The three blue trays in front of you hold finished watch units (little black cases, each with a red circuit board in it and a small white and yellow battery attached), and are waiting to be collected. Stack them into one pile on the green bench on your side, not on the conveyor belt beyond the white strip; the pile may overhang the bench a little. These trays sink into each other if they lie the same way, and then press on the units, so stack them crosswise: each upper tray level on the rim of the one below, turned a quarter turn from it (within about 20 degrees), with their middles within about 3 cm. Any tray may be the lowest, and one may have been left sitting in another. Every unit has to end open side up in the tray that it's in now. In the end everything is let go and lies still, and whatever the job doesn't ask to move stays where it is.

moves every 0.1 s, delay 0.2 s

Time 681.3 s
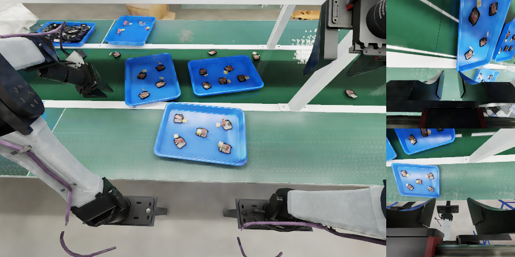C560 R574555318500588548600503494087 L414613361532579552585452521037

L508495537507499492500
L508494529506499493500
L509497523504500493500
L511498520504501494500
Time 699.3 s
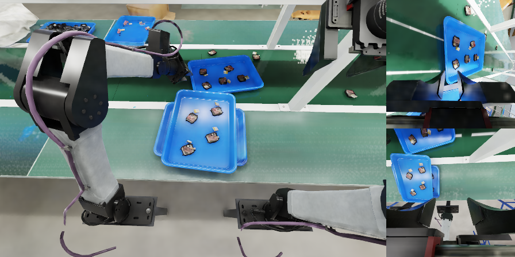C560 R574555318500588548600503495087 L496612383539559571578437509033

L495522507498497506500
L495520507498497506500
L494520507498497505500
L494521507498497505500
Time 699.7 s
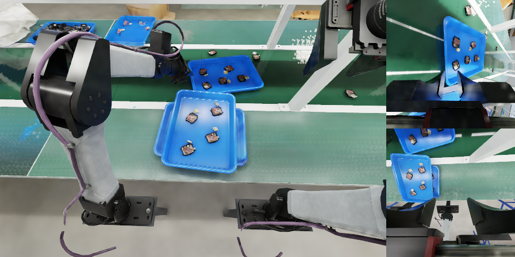C560 R574555318500588548600503495087 L497612383539559571578438509033

L494520504498497505500
L495513502499498504500
L497503501
hold
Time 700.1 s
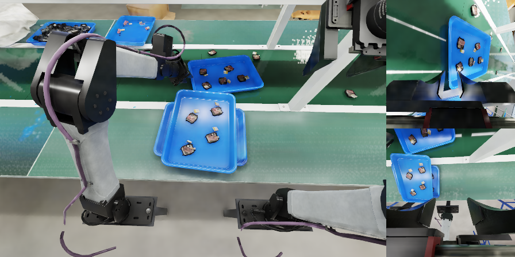C560 R574555318500588548600503495087 L495618385535562571579440513033

hold
hold
hold
L503502504
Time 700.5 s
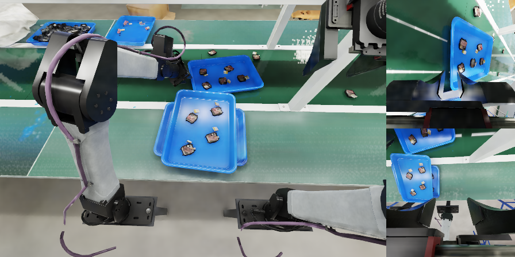C560 R574555318500588548600503495087 L495618385534562571580441513033

L504505508
L506510513
L507516514499500501500
L507519514
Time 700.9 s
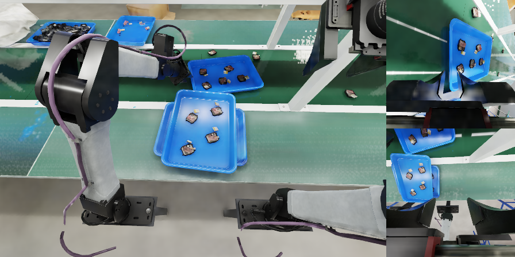C560 R574555318500588548600503495087 L496618388534561572580441512033

L506518513
L504514508
L503512507
L503510507
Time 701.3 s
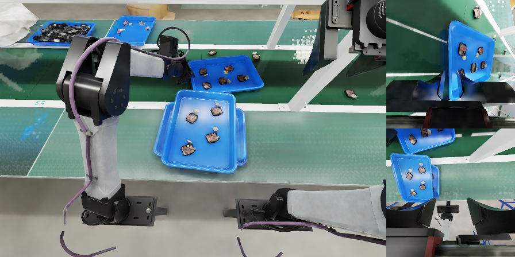C560 R574555318500588548600503495087 L499623392534561571580442512033

L503510507
L502510504
L502511503498500500490
L503511503498500500490
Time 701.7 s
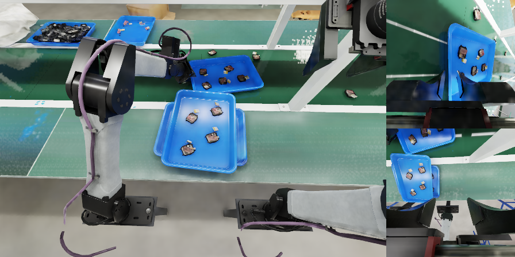C560 R574555318500588548600503495087 L500624395534561572580442511033

L503511503498500500493
L502510502
L502510501
L501508500
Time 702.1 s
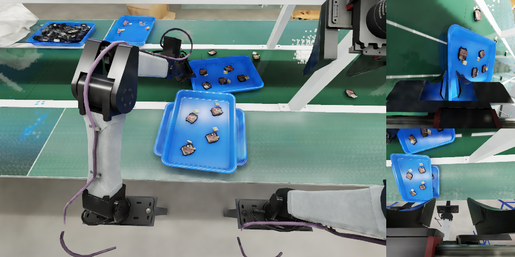C560 R574555318500588548600503495087 L501625396534560572580442511024

L500509498
L499509497
L499509497
L499509497
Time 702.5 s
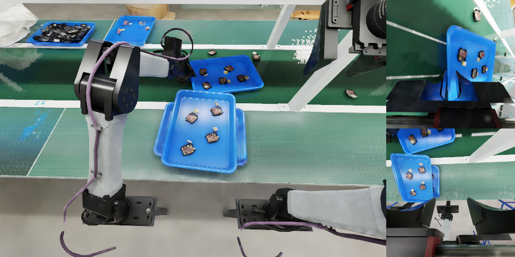C560 R574555318500588548600503495087 L501625397534560572580442511024

L499509497
L499508497
L499505498
L499503498
L499502498
L499502498
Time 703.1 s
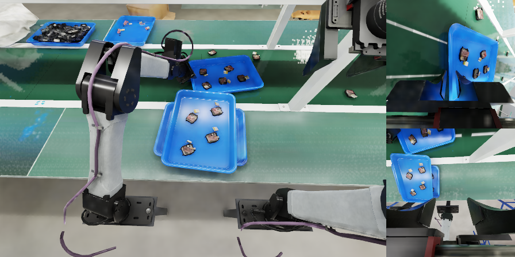C560 R574555318500588548600503495087 L501627397534561572581442511024

L500501498
L499502498
L499502499
L499502499
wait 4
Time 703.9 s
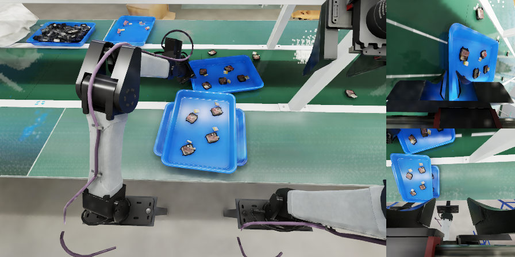C560 R574555318500588548600503495087 L501627397534561571581442512024

L499501499499500500476
L499502499499500500476
L499500500500500500489
L498501500500499500492
L499498501500499500492
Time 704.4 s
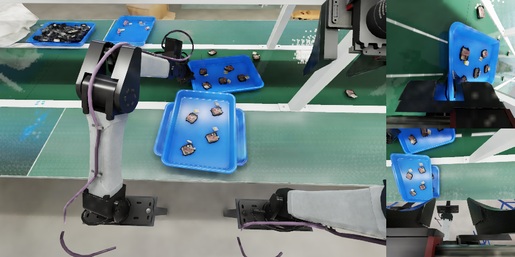C560 R574555318500588548600503495087 L501627396534562571581442512009

L499495502500500500492
L499489504
L499482506
L500472507501500499492
L501463508503500498492
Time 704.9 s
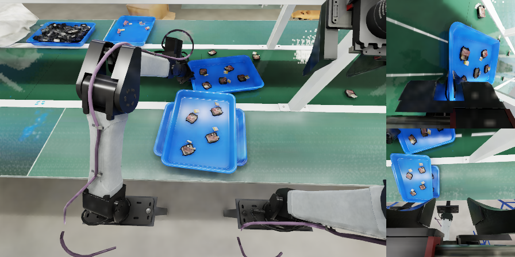C560 R574555318500588548600503495087 L501627396534563570581443513009

L502450508504500498492
L503437508505500497492
L503432508507501497492
L504429508508501496492
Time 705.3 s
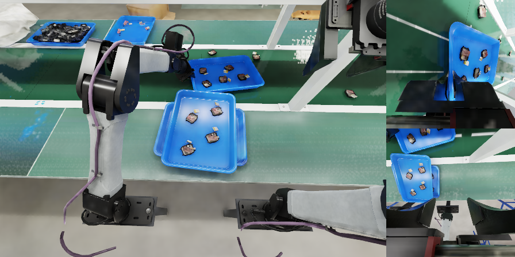C560 R574555318500588548600503495087 L501623396532568566582446516009

L505434509510501495492
L505437510512501495492
L506440511513501494492
L506440511514501494492
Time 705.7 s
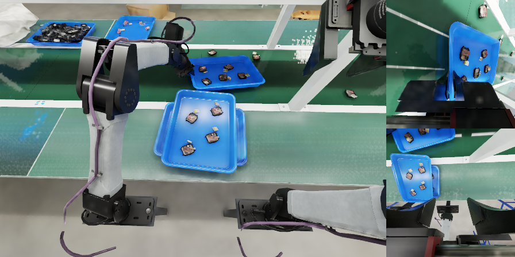C560 R574555318500588548600503495087 L500621395530571563583448519009

L506440511514501494492
L506440511514501494492
L506443511513501494492
L506452511512501495492
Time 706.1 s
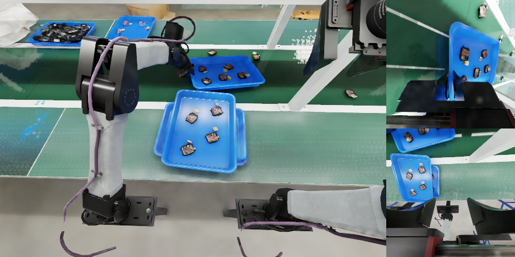C560 R574555318500588548600503495087 L500618396531570564583447518009

L506466509509501496492
L505481508506501496492
L504493505503501497492
L503499502
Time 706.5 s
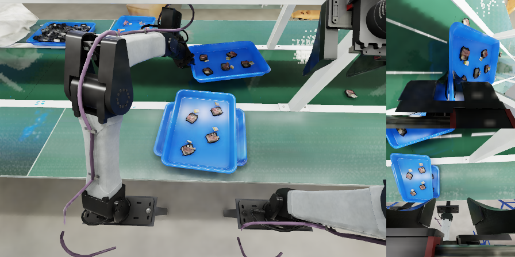C560 R574555318500588548600503495087 L501607398532564570582444514009

L502501501
hold
L500502500
L500503500
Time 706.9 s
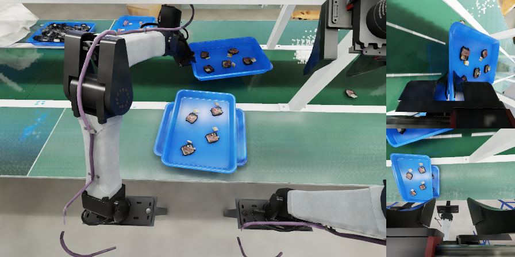C560 R574555318500588548600503495087 L502605398534562571581442511009

L499504500
L499504500
L499504500
L499504500
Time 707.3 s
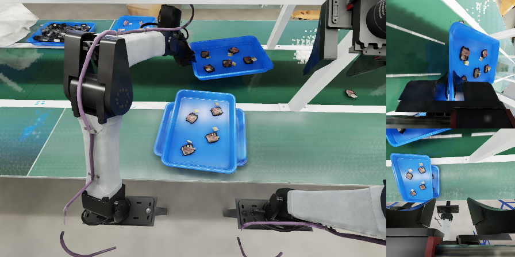C560 R574555318500588548600503495087 L502605398535561571580441511009

L499504500
L496500491499502501492
L492496482499503501492
L488495468499504501492
L485491457499504502492
L490487465501504502492
L491487466503504502492
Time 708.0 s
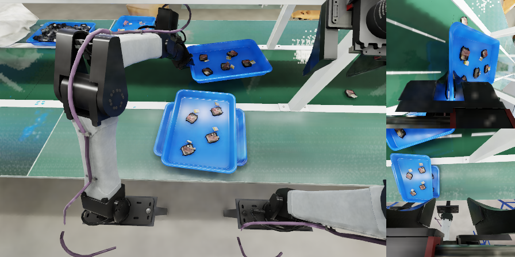C560 R574555318500588548600503495087 L498606391535564568580442513009

L490492464503504502492
L487500459501504503492
L485501457500504503492
L485500458501504503492
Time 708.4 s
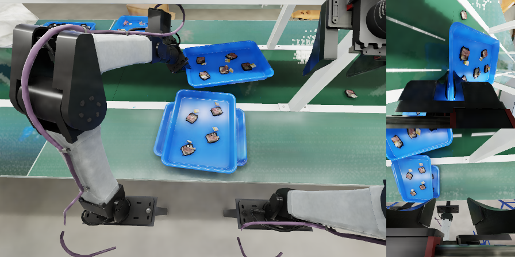C560 R574555318500588548600503495087 L495602380536563569580441511009

L485500459501504503492
L485501458501505503492
L484502458501506502492
L484505458500507502492
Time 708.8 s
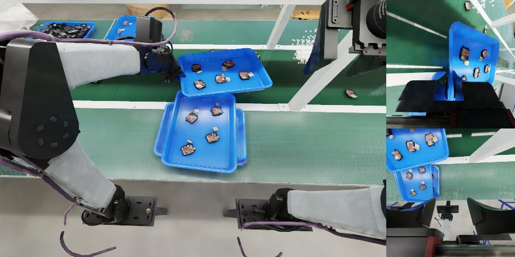C560 R574555318500588548600503495087 L490600368537563569580442510009

L483506457500508503492
L483507456500510503492
L484508456499511503492
L484508455499512503492
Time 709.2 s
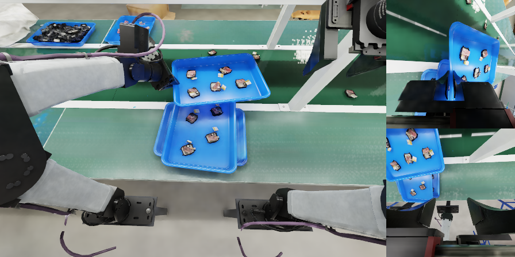C560 R574555318500588548600503495087 L485599357539562569581441507009

L484510452497514503492
L484514449495514503492
L487517450493514503492
L491521453492513503492
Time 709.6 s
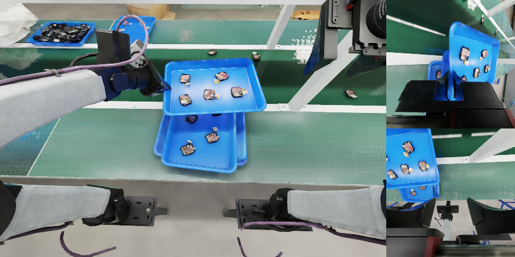C560 R574555318500588548600503495087 L478595347544557569581441497009

L494523456491512502492
L496524460490511502492
L498523465490509502492
L500524468490508502492
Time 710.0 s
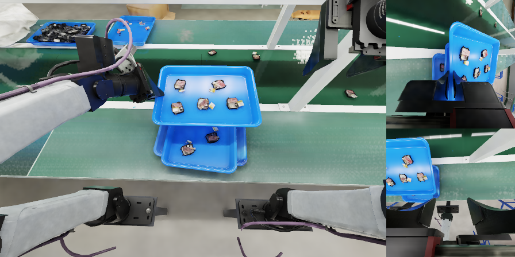C560 R574555318500588548600503494087 L474594340548557567581442491009

L500525468490507501492
L499526469490506501492
L499526470490505501492
L500525470490505501492
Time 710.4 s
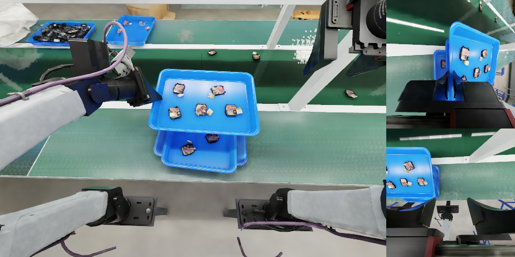C560 R574555318500588548600503494087 L473595336550557565581443488009

L500524471490505501492
L501523474490505500492
L502523476490505500492
L503523478489505500492
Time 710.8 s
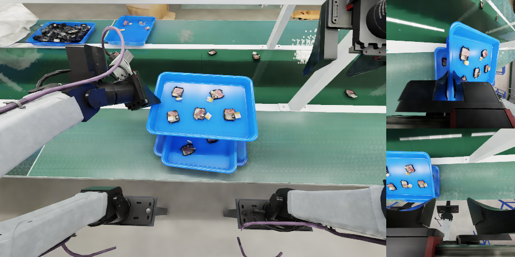C560 R574555318500588548600503494087 L472596334550557565581444487009

L503523478489504500492
L503522479489504500492
L503522479489504500492
L502520480490503501492
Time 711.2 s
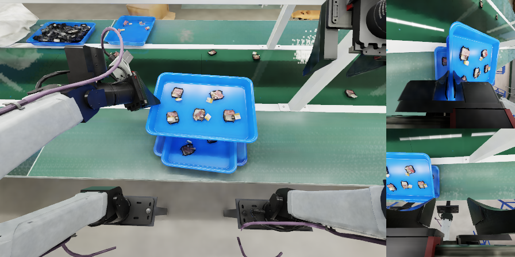C560 R574555318500588548600503494087 L472596333551557564581443486009

L502516485492502501492
L501510490495502500492
L501505495497501500492
L501502498
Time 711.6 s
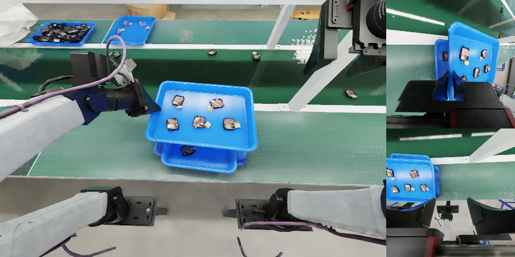C560 R574555318500588548600503494087 L472600329552562559581443488009

hold
hold
hold
hold
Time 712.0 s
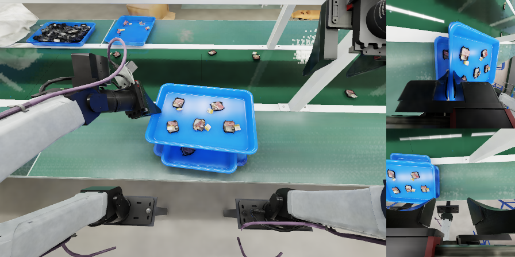C560 R574555318500588548600503494087 L472601328552563558581443489009

L500504501
L500508500
L500514500
L500517501
L500515504
L500513507504500499492
L500510508505500499492
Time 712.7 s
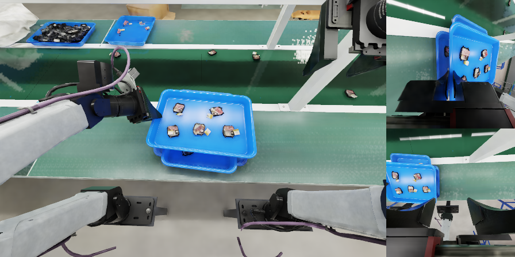C560 R574555318500588548600503495087 L472607326552565555581442491009

L500510509505500499492
L500507509505500499492
L499508508504499500492
L498507506503499500492
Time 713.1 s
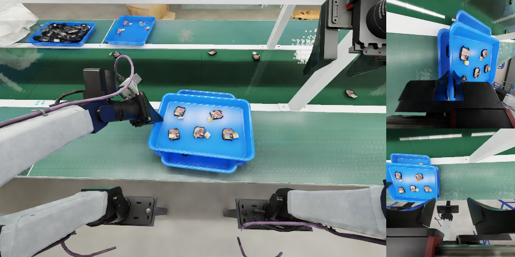C560 R574555318500588548600503495087 L472611326553564555581442490009

L498507505
L497506504501498501519
L497506504501498501519
L496505502501498502516
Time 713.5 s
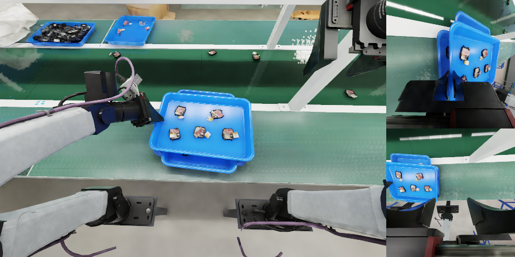C560 R574555318500588548600503495087 L473611326554562556580441488010

L494505500500498502500
L490503497500497503500
L488500495500497503500
L484495491500497504500
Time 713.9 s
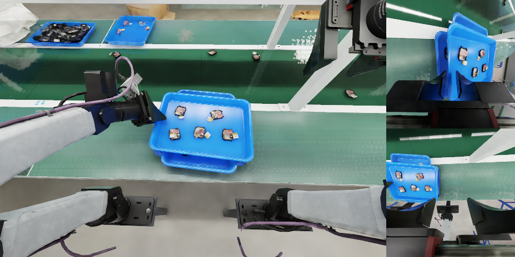C560 R574555318500588548600503495087 L473611327556560557579440486026

L482492486499498504500
L476485481499499505526
L472479478498500505526
L459471482499500506540
